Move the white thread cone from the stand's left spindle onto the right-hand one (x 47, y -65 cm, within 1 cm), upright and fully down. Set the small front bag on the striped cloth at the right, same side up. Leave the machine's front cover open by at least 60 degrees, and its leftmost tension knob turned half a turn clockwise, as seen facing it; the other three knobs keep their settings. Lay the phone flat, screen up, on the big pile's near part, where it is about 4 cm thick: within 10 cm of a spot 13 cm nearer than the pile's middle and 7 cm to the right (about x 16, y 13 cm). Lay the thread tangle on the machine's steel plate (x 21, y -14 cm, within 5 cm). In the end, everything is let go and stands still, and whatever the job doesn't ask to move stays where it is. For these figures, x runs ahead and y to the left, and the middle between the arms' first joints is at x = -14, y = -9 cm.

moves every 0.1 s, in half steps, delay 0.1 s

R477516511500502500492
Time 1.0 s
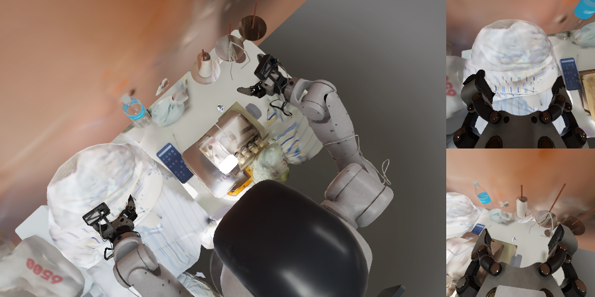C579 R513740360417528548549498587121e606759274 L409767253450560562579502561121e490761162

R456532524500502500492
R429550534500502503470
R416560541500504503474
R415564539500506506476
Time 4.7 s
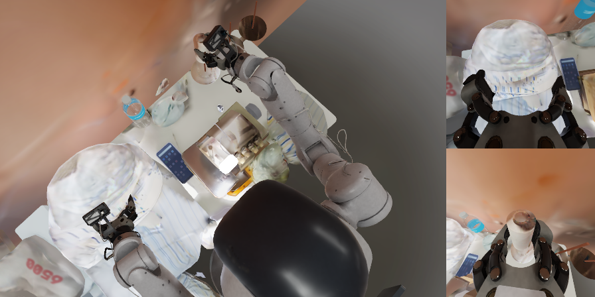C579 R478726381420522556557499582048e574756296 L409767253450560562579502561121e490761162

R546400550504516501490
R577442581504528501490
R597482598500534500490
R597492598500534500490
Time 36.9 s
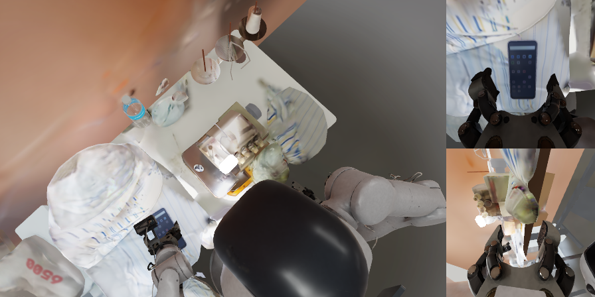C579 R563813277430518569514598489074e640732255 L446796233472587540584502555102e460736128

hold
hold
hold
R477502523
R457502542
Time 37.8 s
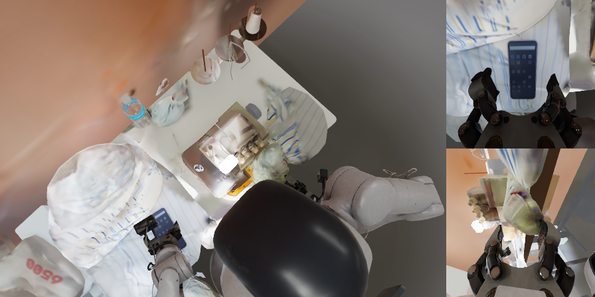C579 R554814287430519569515598489074e638735260 L446796233472587540584502555102e460736128

R480480517
R490468507
R493458507
R499456504
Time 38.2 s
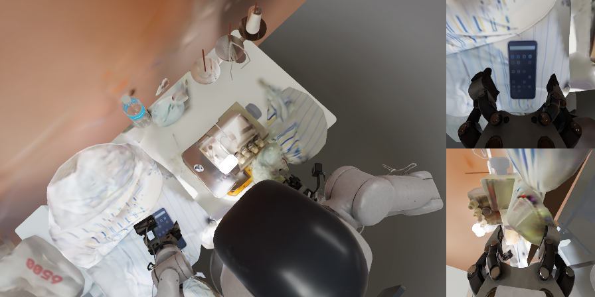C579 R550809290430517569514598489074e638734263 L446796233472587540584502555102e460736128

R486470517
R470486530
R467500532501500501484
R473510524501500501484
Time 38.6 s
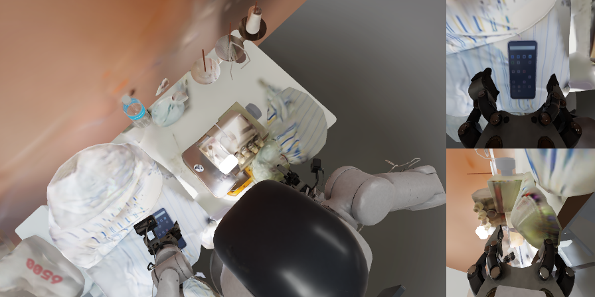C579 R546805294430518569514598489069e639733266 L446796233472587540584502555102e460736128

R487510513500500500460
R494504503500500500460
R499500499500500500460e501500490
R497500500500500500463
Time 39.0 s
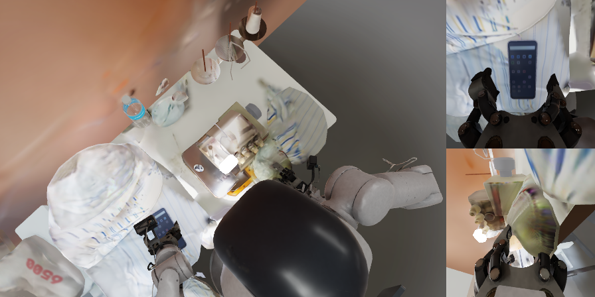C579 R545807295430518569514598489038e638734267 L446796233472587540584502555102e460736128

R500500500500500500463
R500500500500500500463
R504482496
R510464490
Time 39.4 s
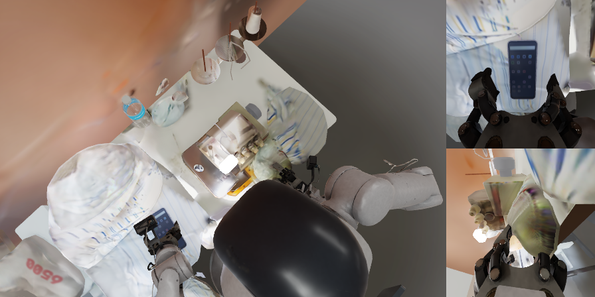C579 R545806295430518570514598489038e639733266 L446796233472587540584502555102e460736128

R513456487
R514458486
R510476490
R504492496
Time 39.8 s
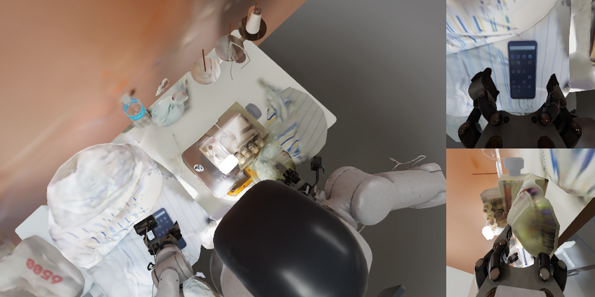C579 R547798293430517569514598489037e641729267 L446796233472587540584502555102e460736128

hold
hold
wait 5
R516492513503504500490
R530484527507510499490
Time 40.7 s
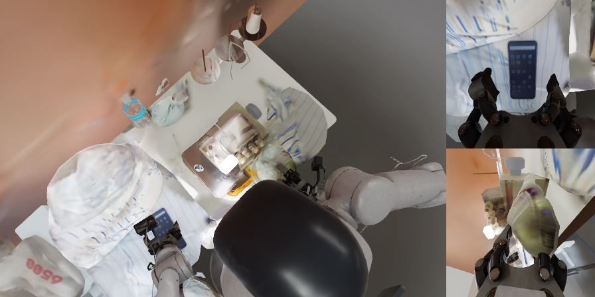C579 R548797294431517570514598490037e642727268 L446796233472587540584502555102e460736128

R537480545507516499490
R537478557507520499490
R535486561504522499490
R534496560500522500490
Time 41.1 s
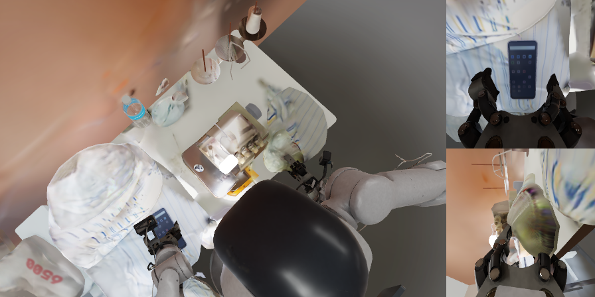C579 R556794305441515580514599492037e643725269 L446796233472587540584502555102e460736128

R532502555499520499490
R531504554499518499490e501496499
R528506545499514499490e503496497
R527504538500510500490
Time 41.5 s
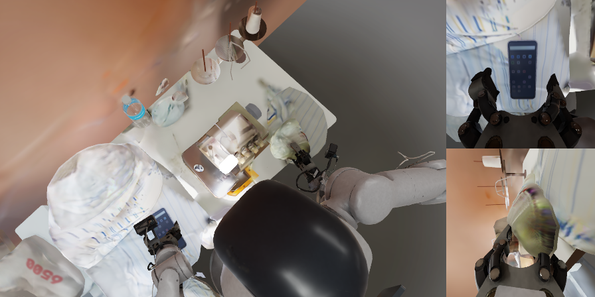C579 R562795315452517586514598489037e643724270 L446796233472587540584502555102e460736128

R525504534500508500490
R522506534499508499490
R522506534499508499490
R522504537500508500490
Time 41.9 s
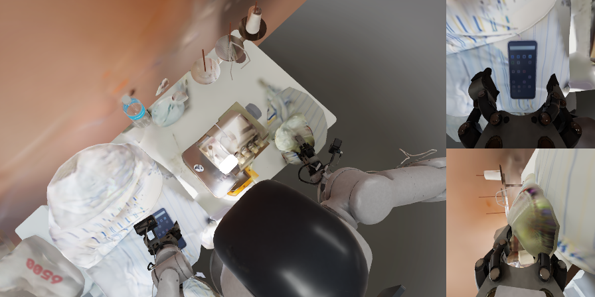C579 R567796322458518589513598486037e643723271 L446796233472587540584502555102e460736128

R522506537499506501490e503498497
R521506535500506503490e501498493
R520510528499506504490
R511514523499502504490
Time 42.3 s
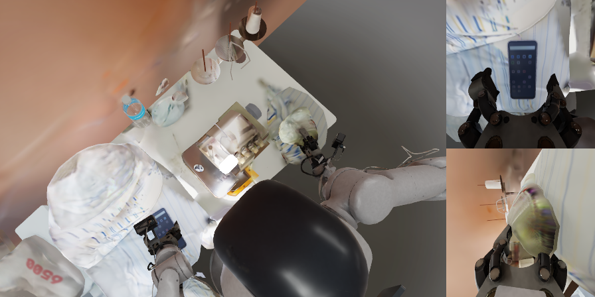C579 R571798328462519590511598484037e644722272 L446796233472587540584502555102e460736128

R504502513500500503506
R503492503e506496483
R503486497500500500529e509492475
R507486496500502500529
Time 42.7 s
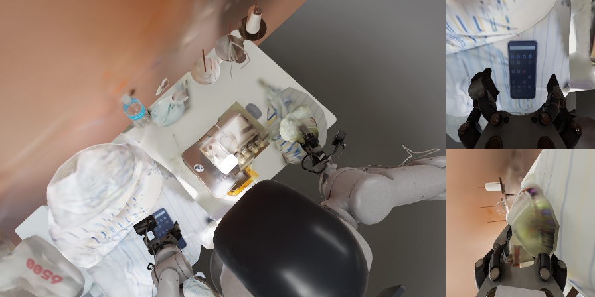C579 R572797330461518590509598485046e644722272 L446796233472587540584502555102e460736128

R504494496500500500520
hold
hold
hold
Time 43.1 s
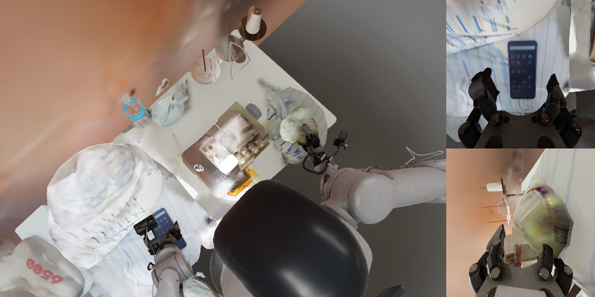C579 R572796329461518590509598485065e645721269 L446796233472587540584502555102e460736128

hold
R507500484
R513500470
R520502460
R521502459e507494448
R521504456e507492442
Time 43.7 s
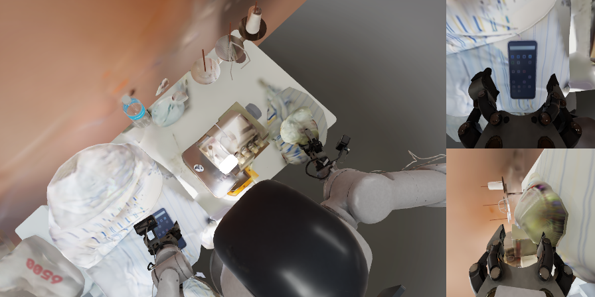C579 R574796322459517590510598485065e646719265 L446796233472587540584502555102e460736128

R527502456
R526502452
R526502449
R529502444e502486442
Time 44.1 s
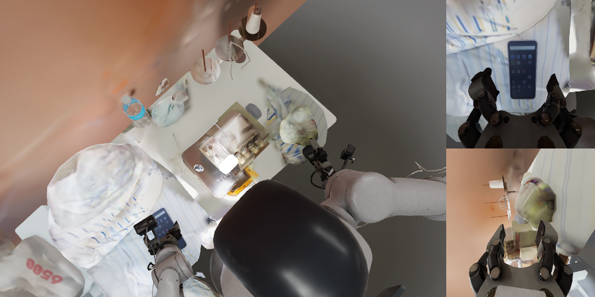C579 R579795313460517590509599486065e646717255 L446796233472587540584502555102e460736128

R529502441e499484436
R523502460504500484500
R511502480507494470500
R499498490513488462500
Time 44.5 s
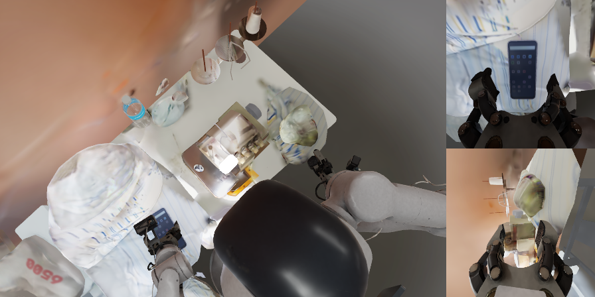C579 R582795305459519589520597488065e646714246 L446796233472587540584502555102e460736128

R490494487517484458500
R468490484520482458508
R448488481523482460508
R421488483526480463512
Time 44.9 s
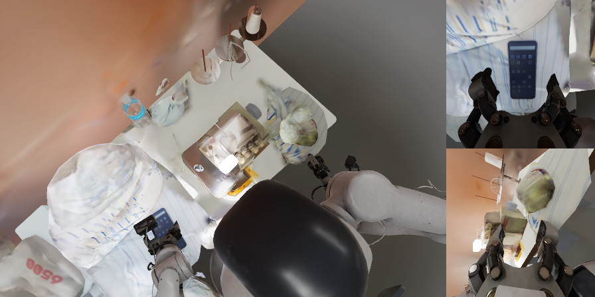C579 R575794302453520586550586507072e646714242 L446796233472587540584502555102e460736128

R402490484527480465507
R405496487526480466509
R417504490524480465505
R424508491524480465508
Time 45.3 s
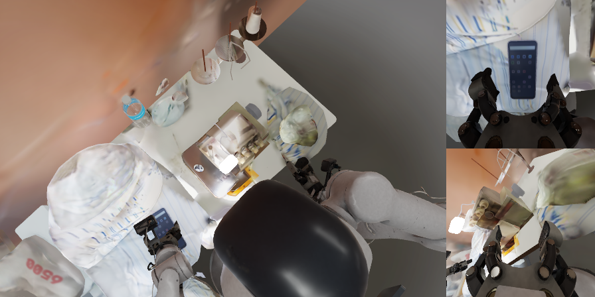C579 R558794298445519581569565532083e642720239 L446796233472587540584502555102e460736128

R425508490524480465505
R417510487526480463506
R411510484526478463500
R408506484526478466500
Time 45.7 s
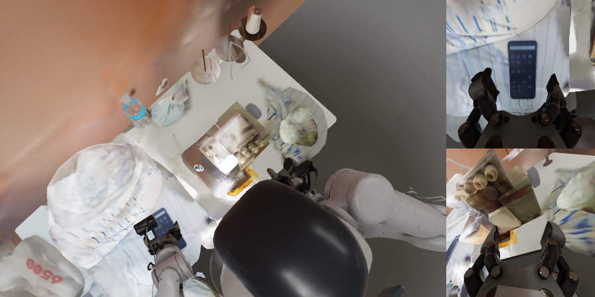C579 R541796295438522575577536553091e639728240 L446796233472587540584502555102e460736128

R410502485526478466500e473548510
R429500491521480470500e479538515
R451498498520484475500
R469498503517486477500
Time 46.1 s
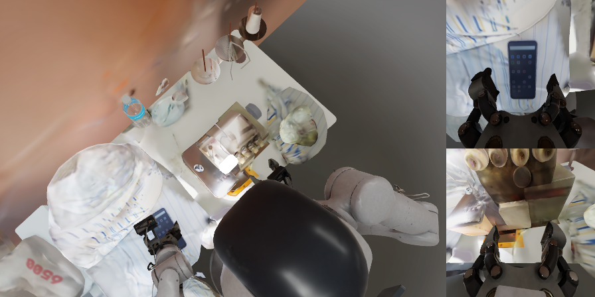C579 R528798292433526570573507568091e635736243 L446796233472587540584502555102e460736128

R477498506513488482500
R476500515507494490500
R469502525
R466504528
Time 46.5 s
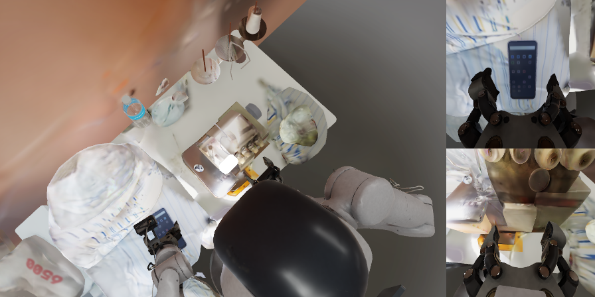C579 R523798295432528568570497571091e634739247 L446796233472587540584502555102e460736128

R469504525
R474502520
R480502517
R489500508501500501475
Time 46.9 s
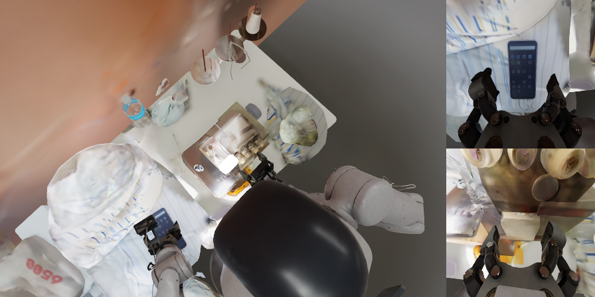C579 R518799299432528568570497571091e631743249 L446796233472587540584502555102e460736128

R494500503501500501475
R497500500499500501484
R499500501499500501490
R499500501500500500490
